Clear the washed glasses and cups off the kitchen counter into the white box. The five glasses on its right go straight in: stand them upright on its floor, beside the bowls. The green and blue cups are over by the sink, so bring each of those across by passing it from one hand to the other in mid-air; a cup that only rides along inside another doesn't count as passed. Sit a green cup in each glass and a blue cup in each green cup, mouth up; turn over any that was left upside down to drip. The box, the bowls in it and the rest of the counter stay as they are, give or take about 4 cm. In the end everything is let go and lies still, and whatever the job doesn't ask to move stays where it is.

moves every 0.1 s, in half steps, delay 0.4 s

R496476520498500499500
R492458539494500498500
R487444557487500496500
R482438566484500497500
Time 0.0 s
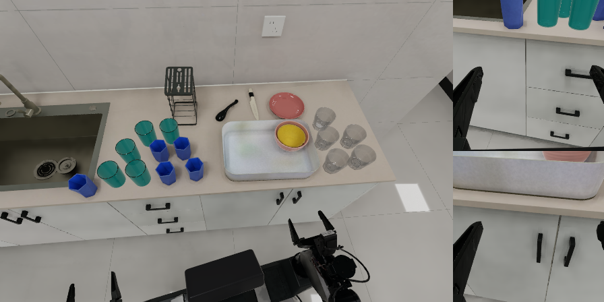C559 R574698306475505597597501525105 L410695259471502596596499529106

R484430572486502498500
R483430574487502496500
R473428573487496496500
R479426575487500496500
R483428574487502496500
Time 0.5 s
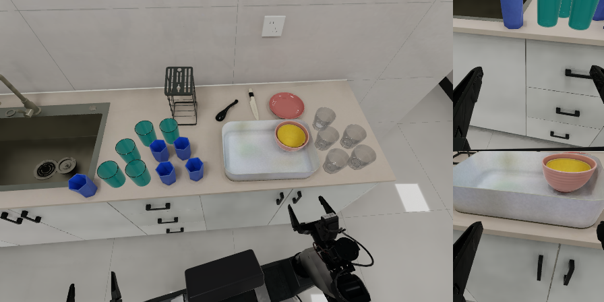C559 R572684316475507597597501525105 L410695259471502596596499529106

R483426574489500496500
R510470557485516500500
R539514543482532503500
R546544529478536504500
R549540525480536502500
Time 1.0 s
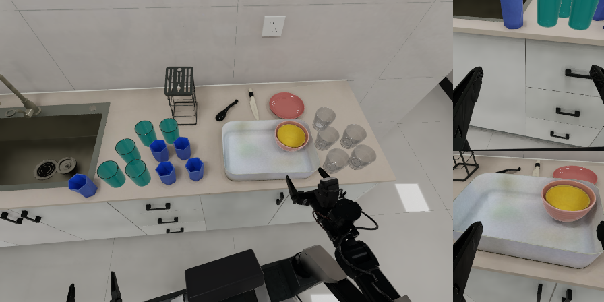C559 R567664332474515595597501526105 L410695259471502596596499529106

R546540527480536502500
R550540528480538502500
R548542527480536502500
R551542526480536504500
R551542526478538504500
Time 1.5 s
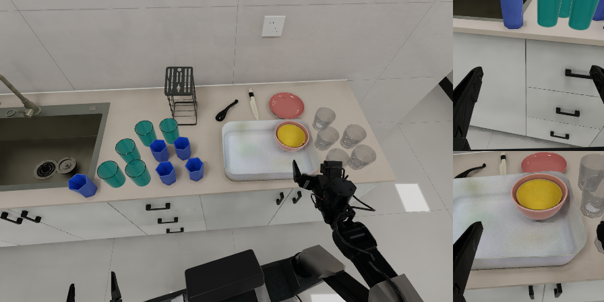C559 R577665341499526596600506499105 L410695259471502596596499529106

R551540526479538502500
R551540526479536502500
R551542524480538502500
R533530516487524502500
R526528516485520502500
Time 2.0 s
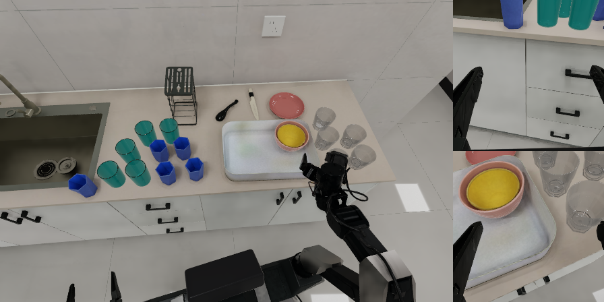C559 R589673347528540587594509466105 L410695259471502596596499529106

R531526514487524502500
R533526516487522500500
R520522508490512499500
R519518508492512500500
R519516506491514501500
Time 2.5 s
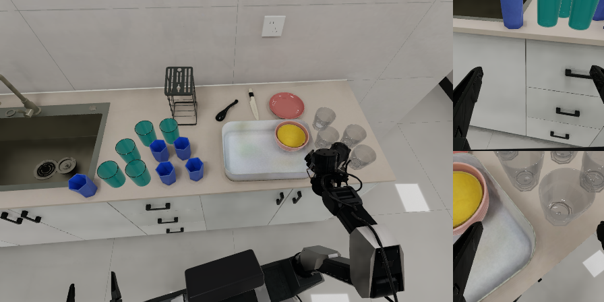C559 R598679351546550573582507443105 L410695259471502596596499529106

R519518508491514501500
R517516507492512500500
R515516505492510500500
R515516505494510500500
R515516505494512500500
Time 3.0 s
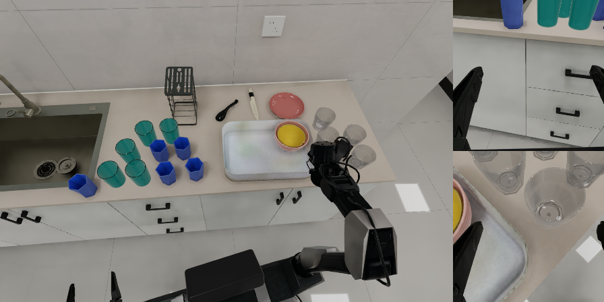C559 R603682353554555564575504434105 L410695259471502596596499529106

R511512504494508500500
R506510502494502500500
R504506499
R505506497
R504506499
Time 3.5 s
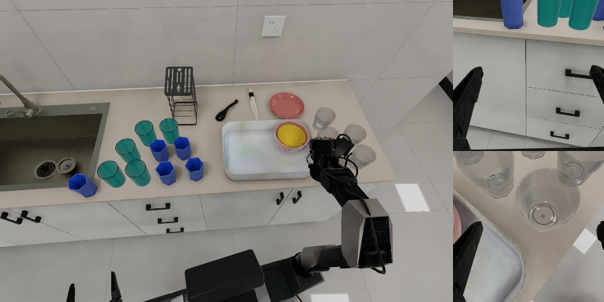C559 R606684355558557558569502428105 L410695259471502596596499529106

R502506499
R502506499
R501504498
hold
hold
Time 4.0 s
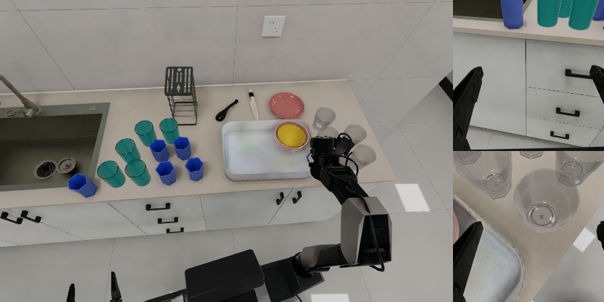C559 R606685355559558557569501427105 L410695259471502596596499529106

hold
R513522500
R525542499
R542548513
R550544528
R539530524
R530530518
R525532522
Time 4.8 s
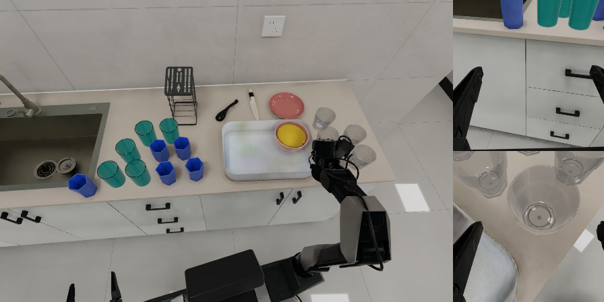C559 R609690356558558556569501428105 L410695259471502596596499529106

R523534520
R517536512
R509522505500502500460
R502512501500502500460
R500504500500500500460
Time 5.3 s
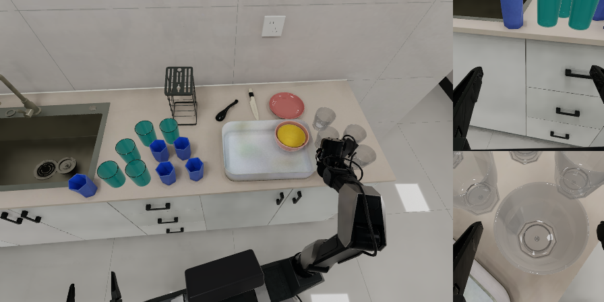C559 R617697362559558556569501427105 L410695259471502596596499529106

R499502502500500500460
R496472499500500500460
R492444493500500500460
R489408495504488499490
R488376498511474499490
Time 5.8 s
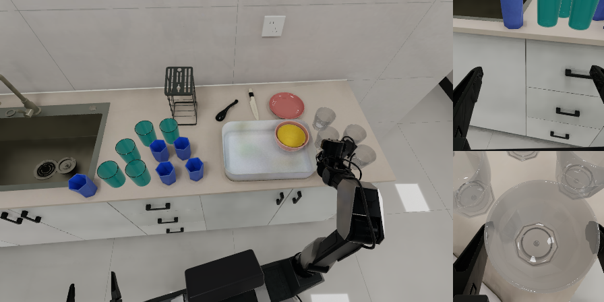C559 R619700363559558556568500427084 L410695259471502596596499529106

R480366498513466500490
R478372495511466499490
R458404506511468499490
R443434516511472499490
R438458517507474498490
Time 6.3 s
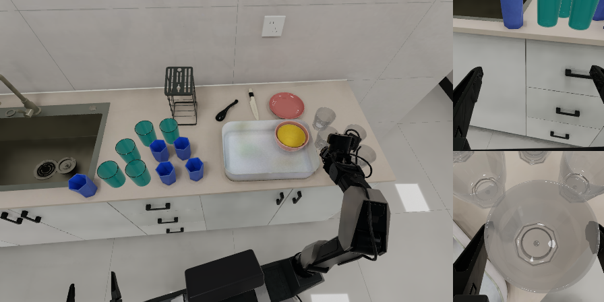C559 R616688361550562560577498437084 L410695259471502596596499529106

R431472521506472500490
R428478524506472500490
R428484524504472499490
R427486526504472499490
R425490525504470499490
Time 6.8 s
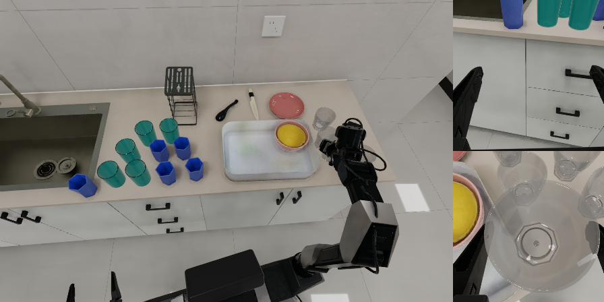C559 R605673363534561572591499458084 L410695259471502596596499529106

R428490524506472500490
R427488526506472502490
R425488527506470502490
R429488526506472500490
R427488526504472499490
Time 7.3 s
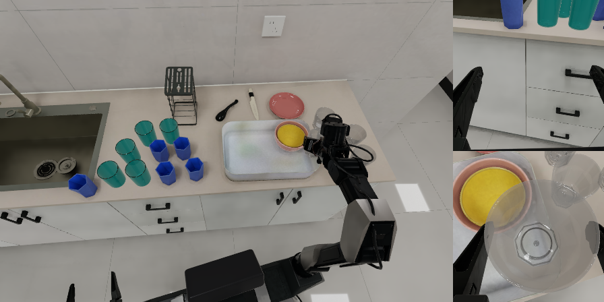C559 R588673368516561578598499480084 L410695259471502596596499529106

R423486526506470502490
R428488524506472502490
R430490524504474501490
R425488527504472501490
R425488525506472502490
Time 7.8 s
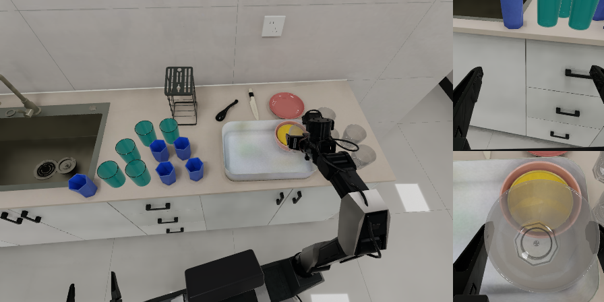C559 R571673373497561580600499504084 L410695259471502596596499529106

R426490523504472501490
R423488525504470501490
R428488524506472502490
R428490524506474502490
R426490523504472501490
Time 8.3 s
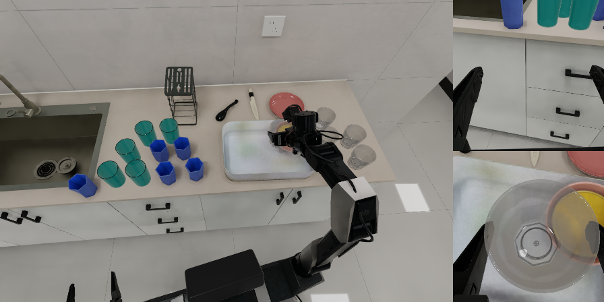C559 R555673378478561577596500527084 L410695259471502596596499529106

R428490522503474503490
R455490516503484503490
R463490512504486501490
R464486510504486501490
R461484511506486502490
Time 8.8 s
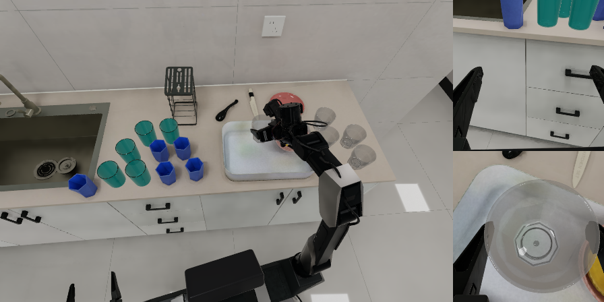C559 R538673383461560569587500549084 L410695259471502596596499529106

R468488509506490502490
R473488506504492501490
R475486505503490503490
R477484506505492504490
R479486506506494502490
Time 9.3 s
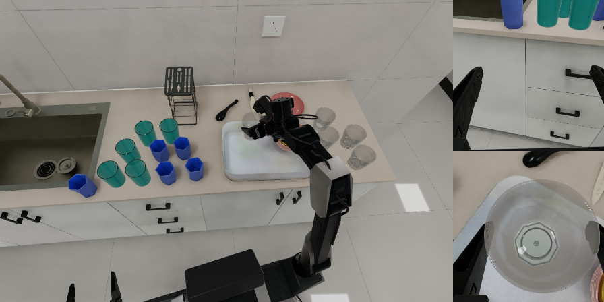C559 R530674386453560565581500559084 L410695259471502596596499529106

R478486504504492501490
R480486502504492501490
R487486502506496502490
R492486500
R492484500
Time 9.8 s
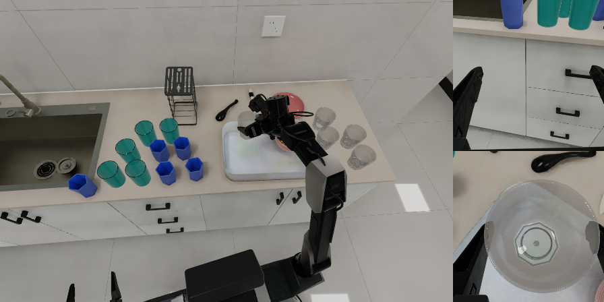C559 R526674387450560562578500563084 L410695259471502596596499529106

R494482498
R494482498
R496484499
R498488499
R498494499
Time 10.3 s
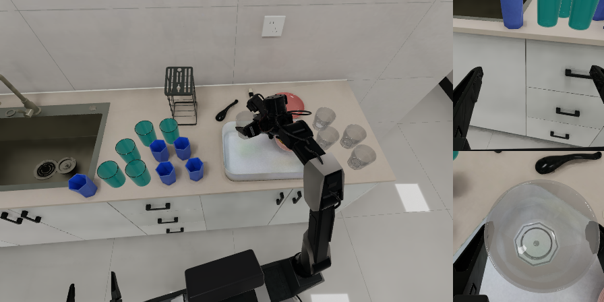C559 R525674387448561561576500565084 L410695259471502596596499529106

hold
hold
hold
hold
R476506509500502500490
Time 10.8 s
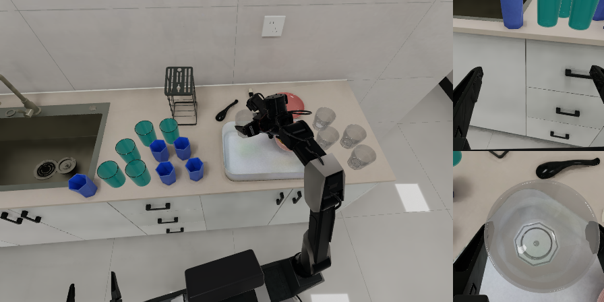C559 R524672387448559562576500565084 L410695259471502596596499529106

R451514516500504500490
R455546511498502501490
R475578505496502499490
R498588499493504496490
R503578497494504498490
R502570499499506502490
R505558497
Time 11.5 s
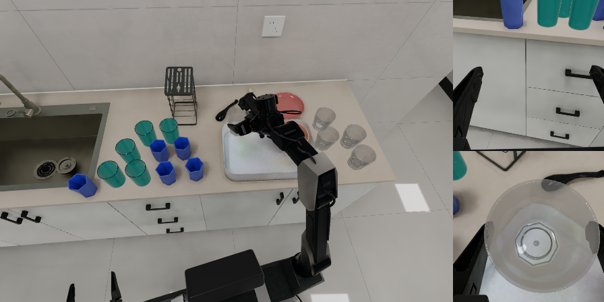C559 R516675389447556564577499564084 L410695259471502596596499529106

R506556495
R502550501
R504548499
R504546499
R504530499497500497514
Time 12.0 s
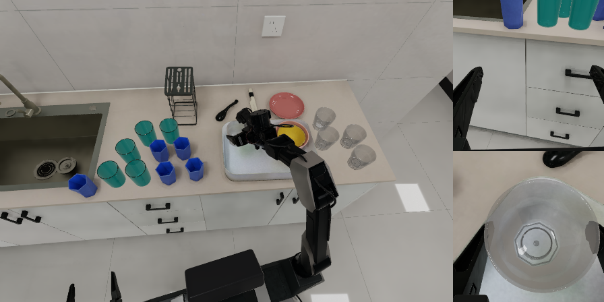C559 R517692390450558564579500561084 L410695259471502596596499529106

R502516501499500498512
R502508501498502499510
R504512499
R503512497
R503514497
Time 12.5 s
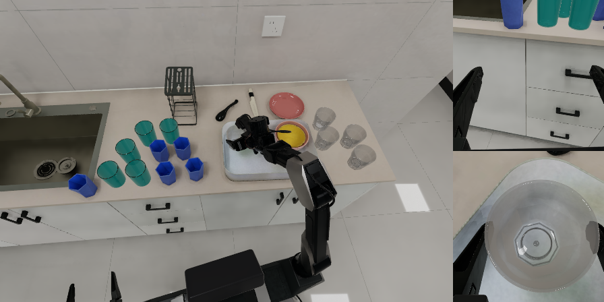C559 R517699390450558565579500561089 L410695259471502596596499529106

R502512499
R502510499
R512484487
R520458475
R539442470502508501512
R555444471504516501512
R559456470502518501507
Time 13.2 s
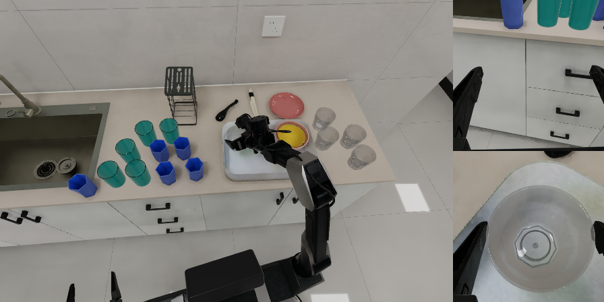C559 R517699389451558565579500561094 L410695259471502596596499529106

R568476477500520500500
R574488479500522500500
R579496480500522500500
R581496483502522501500
R581494483502522501500
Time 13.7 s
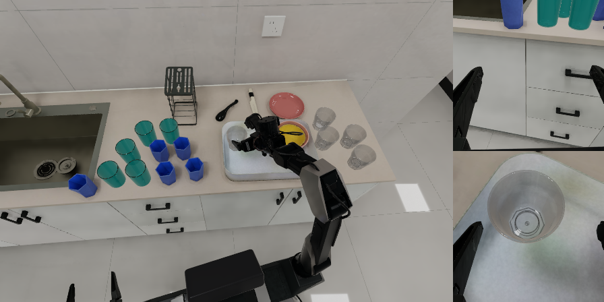C559 R526689383457558569585500553105 L410695259471502596596499529106

R581496483502522501500
R581496483502524501500
R581496483502524501500
R579496482500522500500
R579496482500522500500
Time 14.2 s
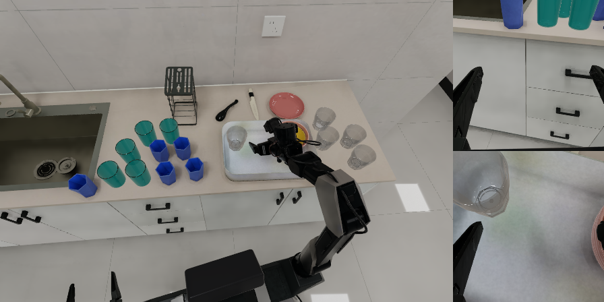C559 R545689378470559575593500537105 L410695259471502596596499529106

R581496483502524501500
R581498481502524501500
R581498481500522500500
R579498482500522500500
R579498482502524501500
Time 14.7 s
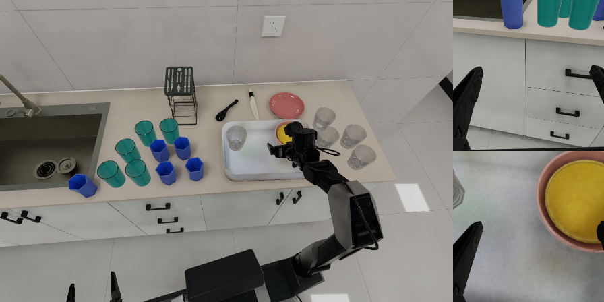C559 R563689374485559579598500519105 L410695259471502596596499529106

R579500480500524500500
R581498481500522500500
R581498481500522500500
R580502479500524500500
R578502478500524500500
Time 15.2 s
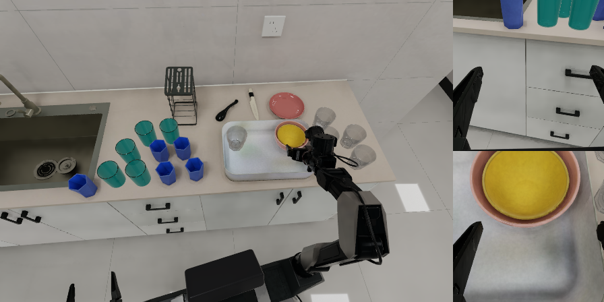C559 R582689370500559581600500500105 L410695259471502596596499529106

R579500480500522500500
R579500480500522500500
R579500480501522498500
R579500482501522498500
R579500482500524500500
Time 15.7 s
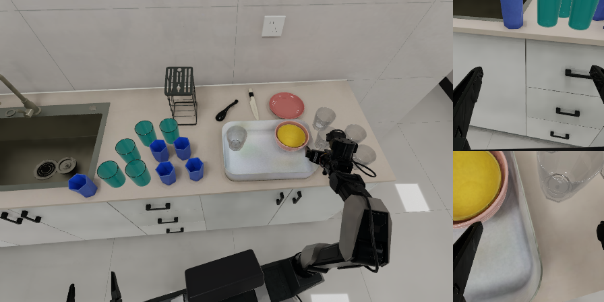C559 R601689366516559579598500480105 L410695259471502596596499529106

R579500482500524500500
R574502485500520500500
R551502491500514500500
R542502492500512500500
R540500493500510500500
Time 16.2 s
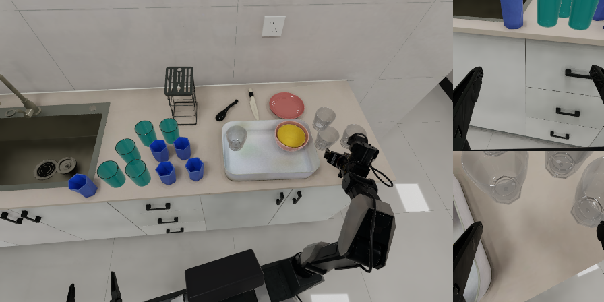C559 R619688361531558575593500462105 L410695259471502596596499529106

R540500493500510500500
R533500494500510500500
R526502496500508500500
R522502496
R520502496500506500500
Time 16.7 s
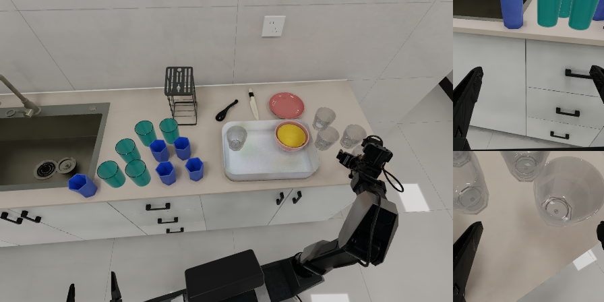C559 R631689359539558571588500452105 L410695259471502596596499529106

R520500498
R520500498500504500500
R520500498500506500500
R513502500
R506502500
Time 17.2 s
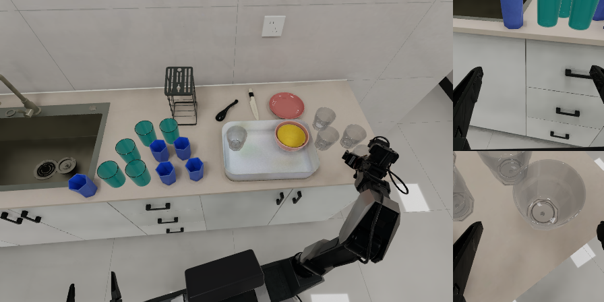C559 R636689358542559569585500448105 L410695259471502596596499529106

R504502499
hold
hold
hold
hold
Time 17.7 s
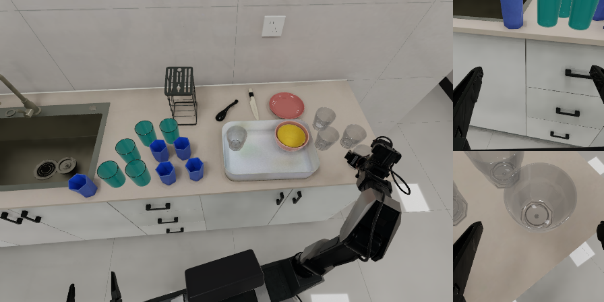C559 R638689357544559568584500446105 L410695259471502596596499529106

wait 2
R514514521
R529528542
R535548549
R532556545
R522550532
R514542523
R505526510500498500460
R499514502500498500460
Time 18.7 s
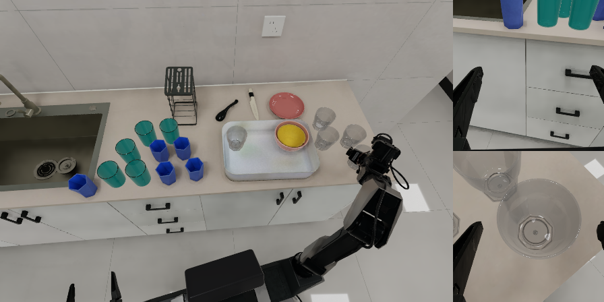C559 R644694364545558568584500445105 L410695259471502596596499529106

R499508498498500501460
R499506498498500501460
R495476494500500500460
R493448489498500499460
R488410486500490500490
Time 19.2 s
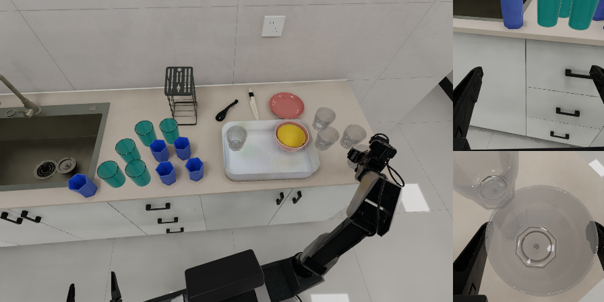C559 R646700369545557569584500445085 L410695259471502596596499529106

R488372490506478495490
R470362497510472495490
R446376504510470495490
R428420516507472496490
R424452523506476495490
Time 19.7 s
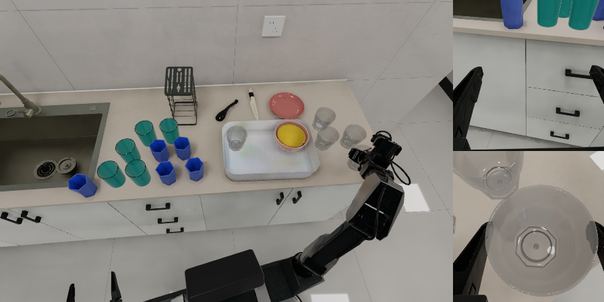C559 R644693366539563568587500450085 L410695259471502596596499529106

R419474525503474497490
R447480517505482497490
R447478517505484497490
R433480519505480497490
R417482525504474499490
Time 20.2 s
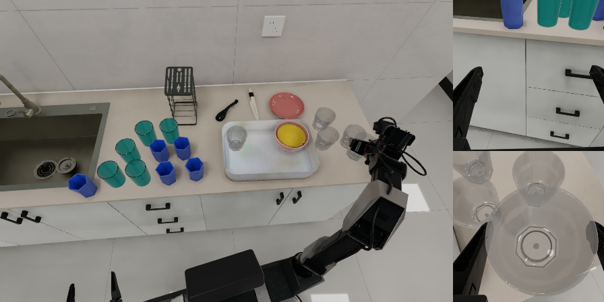C559 R631676368524561576595500469085 L410695259471502596596499529106

R443482516505482497490
R445484516505484497490
R433484521505480497490
R417484525504474499490
R445484516504482499490
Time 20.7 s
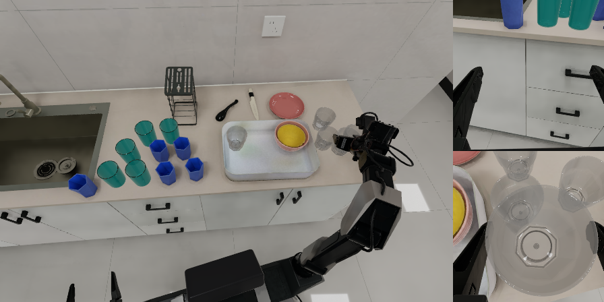C559 R617675372512560579599501485085 L410695259471502596596499529106

R447486517504484499490
R435488522504480499490
R416488527504474499490
R444488518502482499490
R444488518502482499490
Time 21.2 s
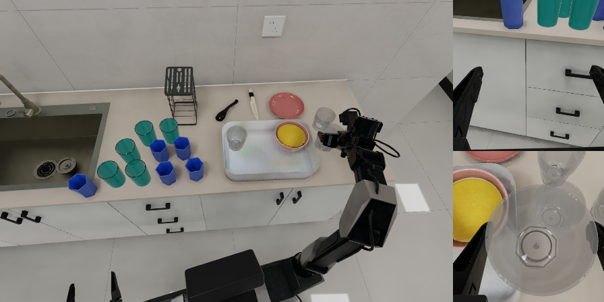C559 R604674376501560580600501499085 L410695259471502596596499529106

R433486521504480499490
R417486525504476499490
R443488516504482499490
R445488516504482501490
R435488522504480501490
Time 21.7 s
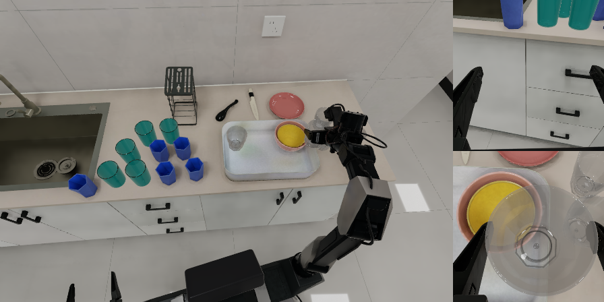C559 R590674381489560579599500513085 L410695259471502596596499529106

R419486525504476499490
R441490515502482499490
R443490516502482501490
R433486519504480501490
R421486524504476499490
